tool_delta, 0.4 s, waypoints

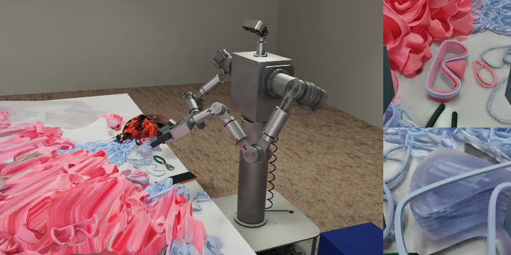R -218 802 1954, -86 50 -13, -15 0 99, 64. L -124 625 1596, -84 53 16, 19 1 98, 59. Camera 883, 0 34 94, 100 0 0

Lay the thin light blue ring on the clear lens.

R496500502500500500495 L502501499500500501501
